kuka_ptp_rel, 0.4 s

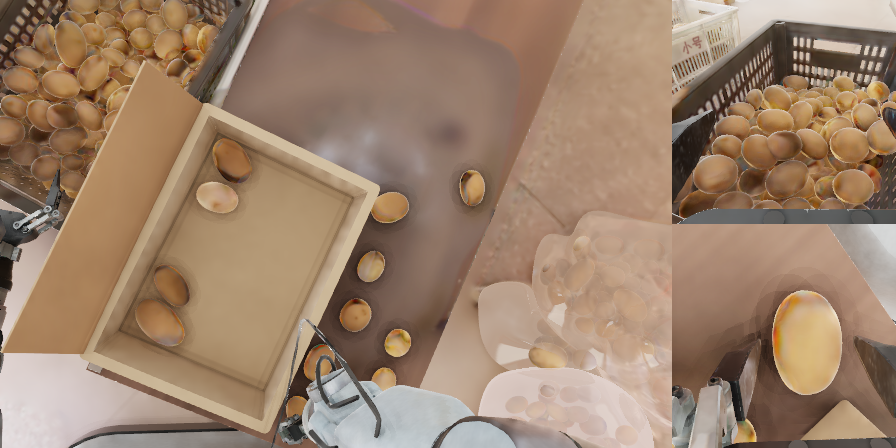R joints -115 -67 26 136 -47 9 -1, 128 -215 25, -27 16 -95, -44 86 27, 63. L joints 77 -78 -31 -114 -11 24 6, 543 207 103, 95 -16 -27, -16 -99 0, 101. Camera 437 -155 1000, 2 -12 -99, 0 -99 12

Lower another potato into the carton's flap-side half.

R: PTP_REL {A1 -0.15, A2 0.01, A3 -0.03, A4 -0.06, A5 0.07, A6 0.05, A7 -0.03}
R: GRIP(31.6)
